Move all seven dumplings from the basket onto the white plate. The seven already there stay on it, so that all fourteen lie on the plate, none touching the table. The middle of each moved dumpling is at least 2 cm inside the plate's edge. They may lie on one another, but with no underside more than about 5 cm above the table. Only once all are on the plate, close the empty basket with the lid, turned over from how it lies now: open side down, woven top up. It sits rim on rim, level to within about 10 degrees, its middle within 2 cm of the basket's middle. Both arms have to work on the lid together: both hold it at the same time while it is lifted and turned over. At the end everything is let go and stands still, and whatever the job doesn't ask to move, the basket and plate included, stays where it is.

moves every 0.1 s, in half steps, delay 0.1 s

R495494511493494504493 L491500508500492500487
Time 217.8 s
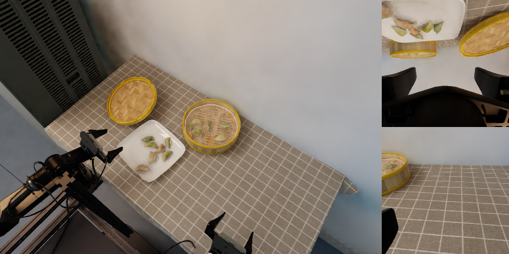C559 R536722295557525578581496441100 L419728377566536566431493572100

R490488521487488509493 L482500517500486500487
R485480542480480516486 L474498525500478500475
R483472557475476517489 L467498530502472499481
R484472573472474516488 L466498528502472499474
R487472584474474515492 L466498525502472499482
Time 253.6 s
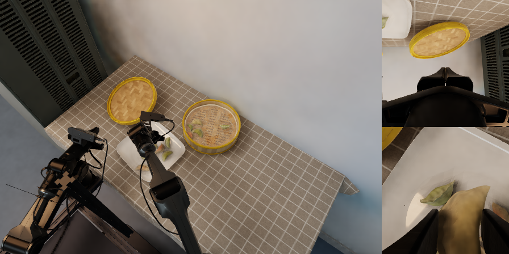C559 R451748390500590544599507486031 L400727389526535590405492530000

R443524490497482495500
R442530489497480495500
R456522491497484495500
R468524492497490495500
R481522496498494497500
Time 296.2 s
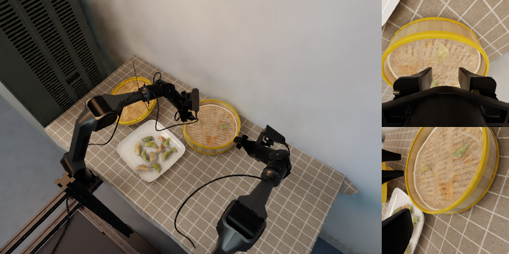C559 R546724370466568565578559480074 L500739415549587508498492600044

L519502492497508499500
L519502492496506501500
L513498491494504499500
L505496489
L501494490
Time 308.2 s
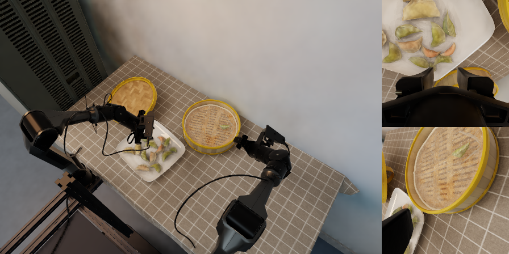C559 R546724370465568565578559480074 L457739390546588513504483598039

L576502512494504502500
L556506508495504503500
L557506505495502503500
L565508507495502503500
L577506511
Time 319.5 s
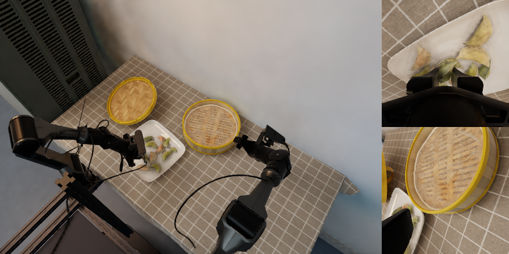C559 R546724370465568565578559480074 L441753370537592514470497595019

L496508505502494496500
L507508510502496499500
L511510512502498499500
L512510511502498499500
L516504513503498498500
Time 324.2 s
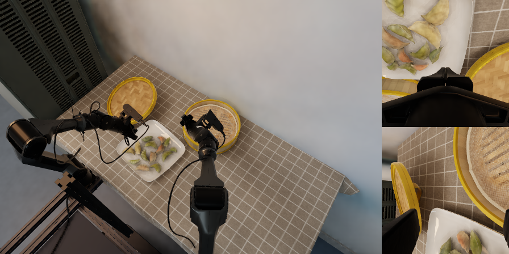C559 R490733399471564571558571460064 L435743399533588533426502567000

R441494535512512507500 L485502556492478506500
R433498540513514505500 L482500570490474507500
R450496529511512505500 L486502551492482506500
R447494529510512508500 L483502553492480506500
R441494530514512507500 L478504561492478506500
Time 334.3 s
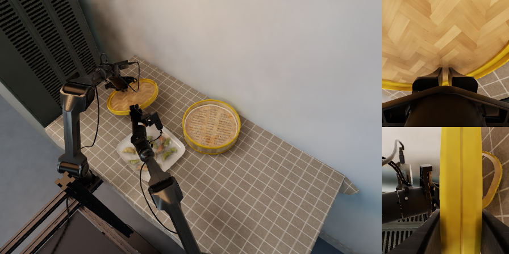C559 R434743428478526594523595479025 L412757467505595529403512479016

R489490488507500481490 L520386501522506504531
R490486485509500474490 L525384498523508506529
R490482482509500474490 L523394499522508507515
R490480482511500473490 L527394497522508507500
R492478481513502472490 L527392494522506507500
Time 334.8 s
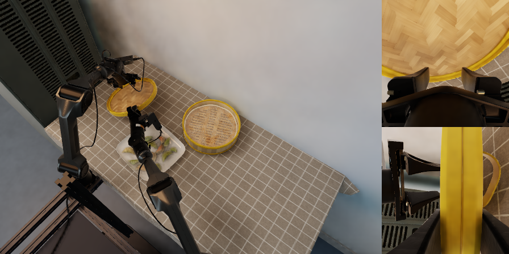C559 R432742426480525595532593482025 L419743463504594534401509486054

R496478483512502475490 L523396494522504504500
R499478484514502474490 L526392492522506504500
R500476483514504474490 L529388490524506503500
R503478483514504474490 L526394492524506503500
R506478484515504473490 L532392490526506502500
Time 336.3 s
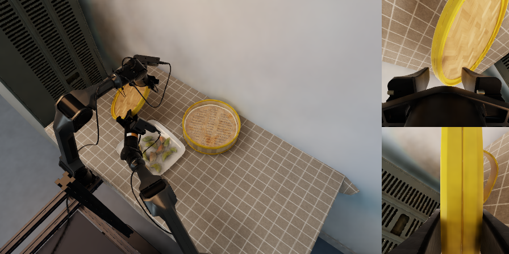C559 R430738418487512598564577499025 L446719441493588546401488508054

R511482498509504489490 L513458498514502503500
R511482498508504490490 L509462503514502503500
R509484499506502491490 L511464505514502500500
R504486499504502495490 L510468508513500498500
R503488501 L507470510512500499500
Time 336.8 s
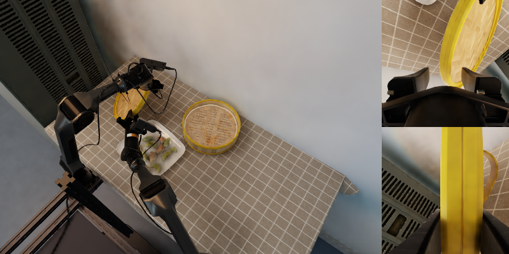C559 R431737418488510599569573501025 L450718437490587548402482512054

R501490502 L506472508512500499500
R501494502 L506472508512500499500
R501492502 L505470511512500499500
R501494502 L500470514511500498500
R501494502 L498468518511498495500
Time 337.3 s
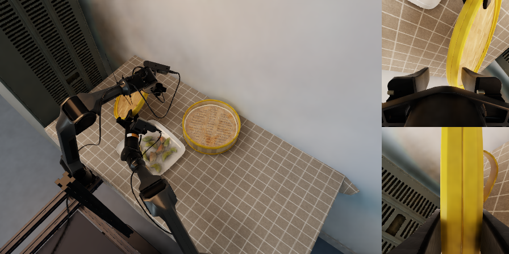C559 R431736418488510599569572501025 L452720435487586549404478514054

R501494502 L496464519512498492500
R500494500 L496464519512498492500
R500494500 L496464519510498493500
R501496502 L496464519510498493500
R500496500 L498466518510498493500
R500496500 L497472514508498494500
R500496500 L499480510507498496500
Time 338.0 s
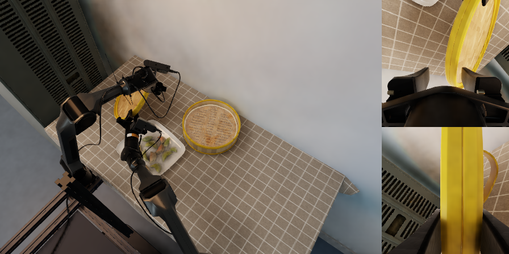C559 R432736418489510599569572501025 L451718436487585551403478513054

L502488506
R500496500 L502494503
hold
hold
hold
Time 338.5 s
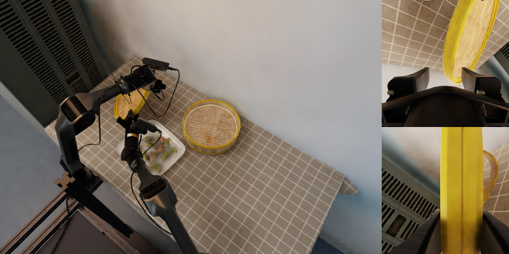C559 R432736418489510599569573501025 L451716437488584552403479512054

hold
L499510503503502501500
L498520508506502501500
L497520507
L494524506
L494524506
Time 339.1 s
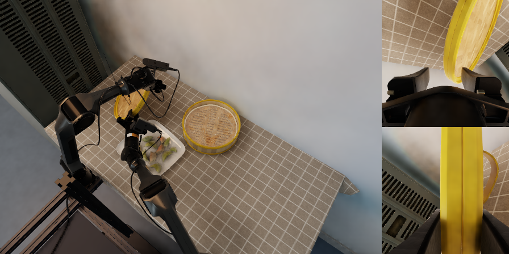C559 R432736418489510599569573501025 L452717438490583555403480512054

L493526507
L493528507499498506500
L493532507499498506500
L494536506497498507500
L495534503496500505500
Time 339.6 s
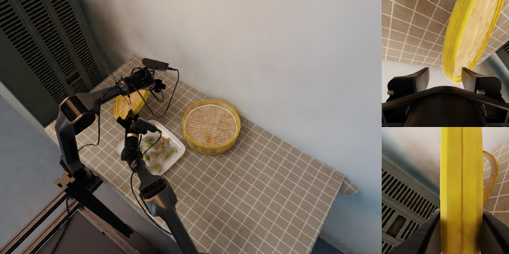C559 R432736418489510599569573501025 L451718440490582557403480511054

L494530502494500506460
L496524501496500505460
L496522498496500505460
L498522497496500505479
L499524496496502508485
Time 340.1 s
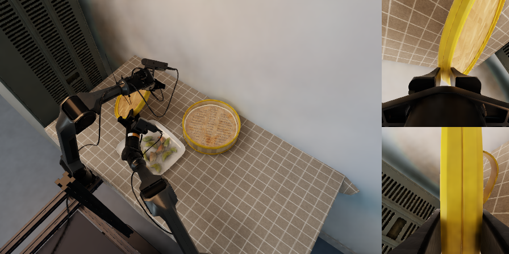C559 R433736419489510599567574500025 L450719441489581557402481509015

L498522497496504508486
L498520497496504508486
L498516497496504505490
R498496501503500493490 L498512497496502505490
R498496501503500493490 L497510495496502505490
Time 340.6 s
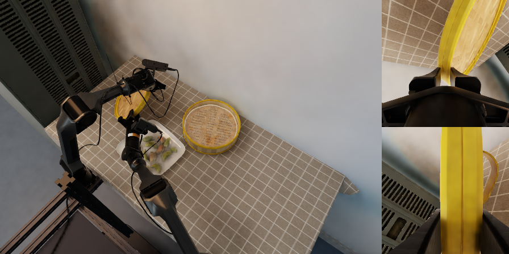C559 R433737418490511599566575499025 L451721441489582557402480509015

R498496501503498493490 L497510495496502505490
R497494499503498493490 L498508497
R498496501503500493490 L498508497
R498496501 L498508497
R498496501503498493490 L499506498
R498496501501498494490 L499506498
L499506498
L499506498
L499506498
L499506498
L499506498
L499506498
L499506498499502503522
L499506498499502503522
L499506498498500501516
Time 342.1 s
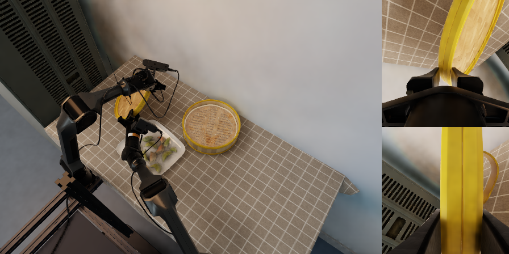C559 R432736419489510599570571501025 L450722441487582556404476512027

R503510498496502515490 L506494498502494492500
R503510498495504518490 L511490498503490486500
R503510498495504518490 L509490499503490486500
R503510498497502517490 L509492499502494489500
R503508498496502515490 L509496503502496492500
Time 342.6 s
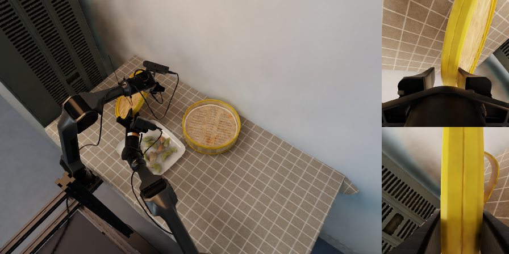C559 R432735419488509599573569503025 L449723441485582555404475512035

R502508499497502514490 L507500507
R502506499497502509490 L505502511
R502504499499502506490 L503504512
L502502513
L501498512
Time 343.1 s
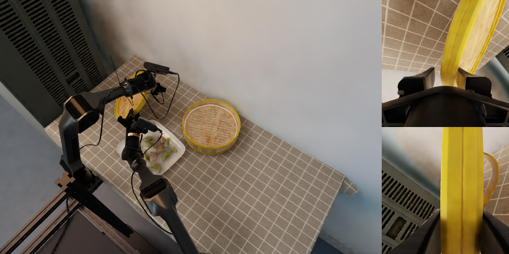C559 R433736419489509599568573500025 L450725441487583554403477511035

L498496511
L498496511503502501464
L499494510503502501464
R493500497 L501494509503502501475
R493500497 L501494509504502499475
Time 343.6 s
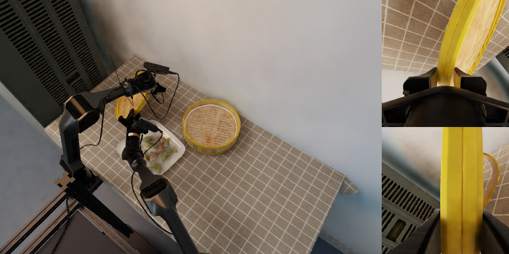C559 R433736419490509599567574500025 L450725442486583554403477511025

R494500499 L500496507502502499475
R494500499 L500496507
R494500499 L501494509
R494500499 L501494509
R494500499 L500496507
R494500499 L503496508
R496500498 L503496508
R496500498 L502494506
R496500498 L503494508
R503486498503498491490 L506476501506500491490
R512474499506500484490 L507456496508500483490
R523460499511500471490 L513430494513498469490
R535450498514500464490 L520414494516500460490
R545448499514500464490 L530414494517500450490
R548452499513498465490 L534418494515500447490
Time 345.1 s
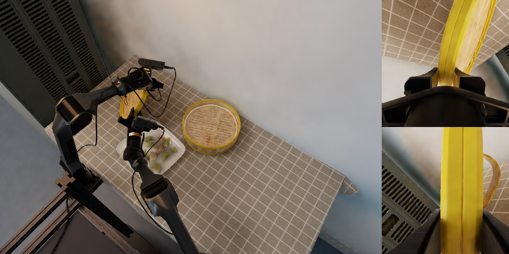C559 R437731418490505599583555506025 L450715441497580559401491507023

R549456498509498467490 L534426494514500445490
R548460496509496470490 L533430492514500445490
R547460495507496471490 L532434490514500445490
R549462494507496471490 L534436489512500446490
R548460492507496471490 L533436488512500446490
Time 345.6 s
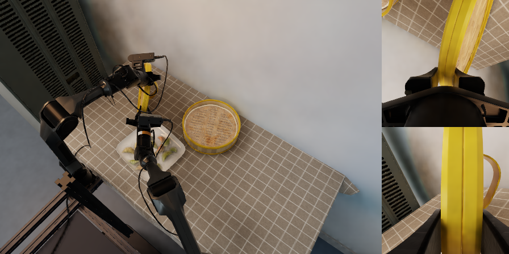C559 R447726418488503599597523511025 L453707439520574564403523504022

R548458492507496471490 L534434487514500445490
R548456492507496471490 L533432485514500445490
R548454489507496471490 L532432483514500445490
R547452488507496471490 L531430482514502445490
R547452488505496472490 L530430480512500443490
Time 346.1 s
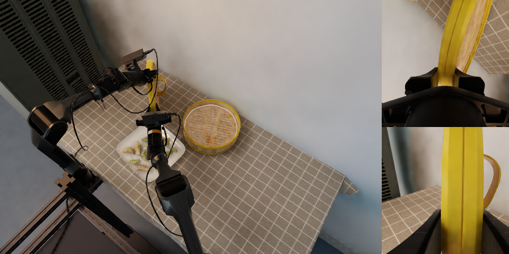C559 R458721416486503599599490514025 L456699437540562568415552502022

R544450487505496472490 L528432481512500443490
R543450485505496472490 L527432479514500445490
R542450486503496472490 L526434478514500445490
R540450485503496472490 L526434478512500443490
R539448483503498472490 L525434476512502443490
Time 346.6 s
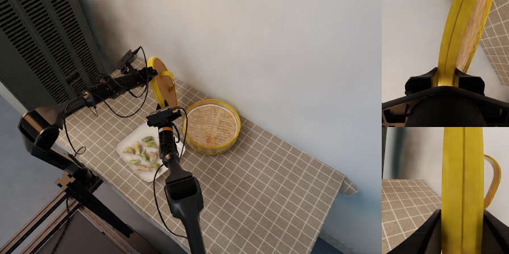C559 R468714415485504599591461515025 L459693435553545572434575502022

R538450482504498473490 L524436474514502445490
R535448481502498474490 L524436474514502445490
R534448482502498474490 L521436474514502445490
R531446482502500474490 L518436473514502445490
R528446481502500474490 L518436473515502447490
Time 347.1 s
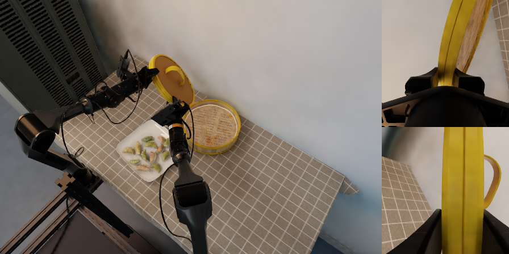C559 R478704412485506599570430515025 L462688431564520574466594504022

R527448479502500474490 L517438472515504447490
R526450478502500474490 L517440472513504448490
R524452479500500476490 L516444470513504448490
R524456479499502477490 L519450471511504449490
R513476484497502492490 L513460477510502464490
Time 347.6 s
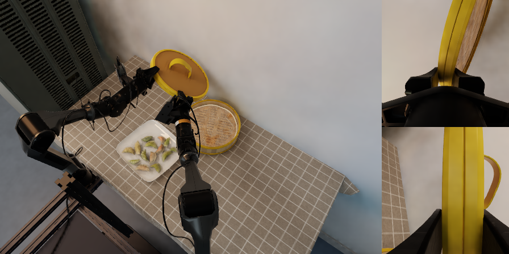C559 R485692409486506599543410511025 L464681427566494575499600509022

R512480485497502495490 L512464478509502467490
R510482486497500495490 L512466478508504468490
R510482486497500495490 L512466478509504467490
R505490489 L510468483509504477490
R503492491494502506490 L510468483508504480490
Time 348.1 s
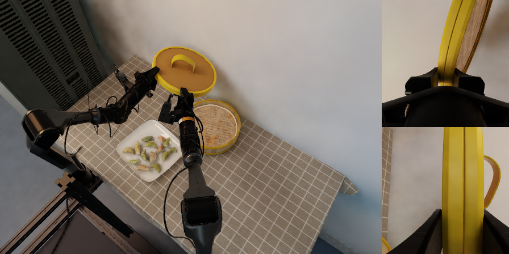C559 R488686407487506599526404509025 L465679425563480575518598511022

R503496491496502508490 L509470484507502481490
R503494491496502508490 L508470483508502480490
R503496491496500508490 L508470483508502480490
R504496492494500509490 L509472484508504483490
R504498492494500509490 L509472484508504483490
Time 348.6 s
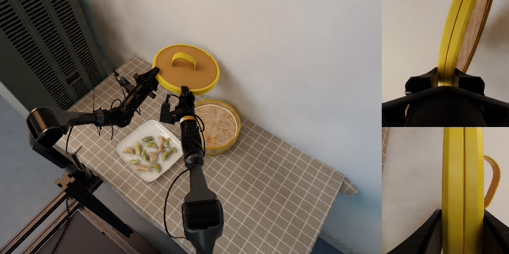C559 R489683405487505599516402507025 L466678423560473575528595513022

R501502494493502512490 L507474486507504486490
R501506497492502517490 L507474488508502490490
R499508498492502520490 L505474489507502493490
R499512498493500522490 L506476491507502496490
R499512498492500524490 L506476491508502497490
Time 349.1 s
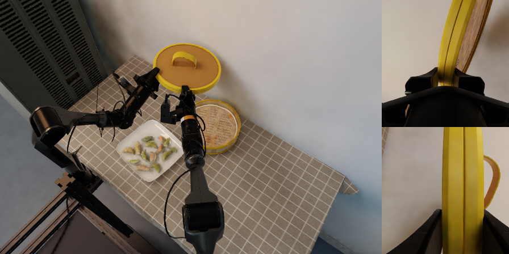C559 R490681405488506599511401507025 L466678423558469575533594513022

R499512498492502524490 L506476491508502497490
R497512499494502523490 L506476491506502498490
R497512499493500522490 L504478492506502498490
R497512499493500522490 L504480492506502498490
R497512499493500522490 L504480492506502498490
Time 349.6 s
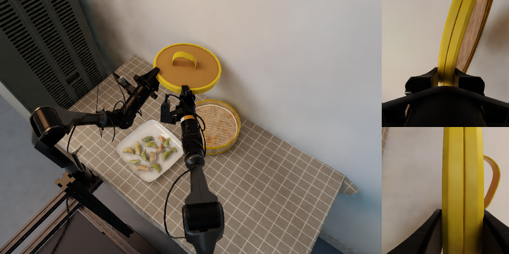C559 R490681405488506599511401507025 L466677423558469575533594513022

R497512499493500522490 L504480492506502498534
R497512499495500521490 L504482492506502498534
R500510500494500516490 L503484493506502498527
R510504501 L497496499501500502507
R508498502
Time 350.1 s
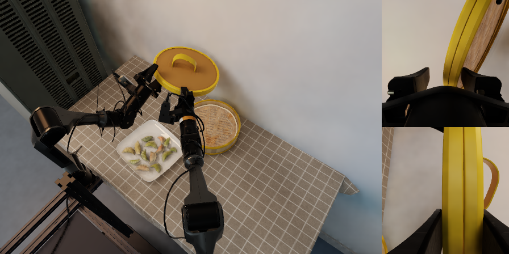C559 R489683404487508599522403511025 L467675422558466574534593516054

R508498502
R508498502504502495490
R507498500
R506498501
R506500501 L481520486494500502500
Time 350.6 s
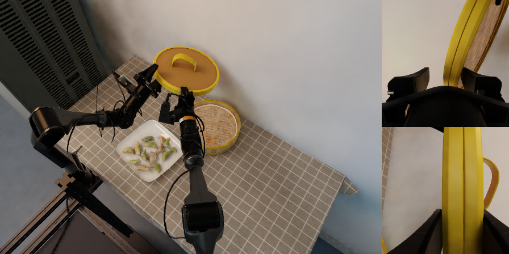C559 R489683404487507599520403510025 L467675422559467573533593515054

R506500501 L464536469489502505500
R518512498500502493490 L444544460488500508500
R530520494503504486490 L433548461490498509500
R535526491504504478490 L426548465490496509500
R549542486503506479490 L419542473492492506500
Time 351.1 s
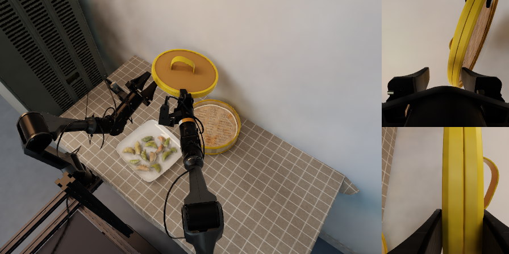C559 R488686404486508599516402511025 L459679414561472574530595511054

R556554479500506483490 L418540478493488504500
R553556474501504490490 L417546484492488506500
R538532482503502493490 L435534493493488504500
R537528480504502495490 L460522501495492503500
R540532478503502498490 L482516505496494501500
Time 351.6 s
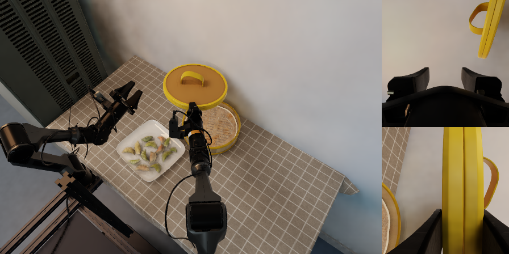C559 R497700399490514599504401514025 L445684409559475577526596511054

R546546471502502496490 L490518507494496502500
R537534480 L492518506494496502500
R536536478502502499490 L490518507494496502500
R539542476500500500490 L490518507494496502500
R543550471499500498490 L492516506
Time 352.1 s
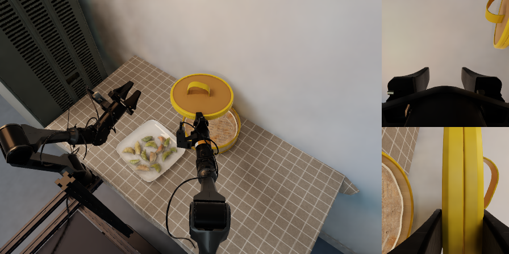C559 R505711393491515598500401515025 L444685409559476577526596510054

R538542477 L495512503
R532536479500502500490 L498506504
R527528482 L499504503
R527524482501502502490
R523520484
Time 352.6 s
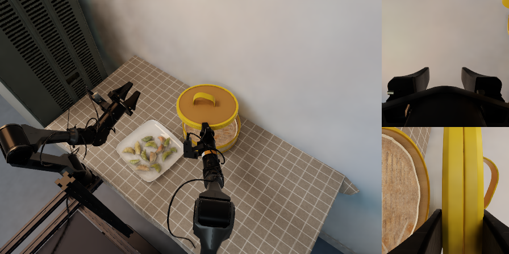C559 R510720388491518598499402518025 L443686409558477578526596509054

R521516488
R518512490500502500490
R516510492
R516510492
R516510492
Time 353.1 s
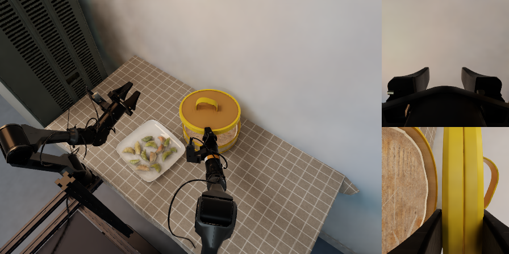C559 R513724385491519598499402519025 L443686409558477578526596509054

R516510492500500500490
R513506494
R511502498
R507498500
R507496500
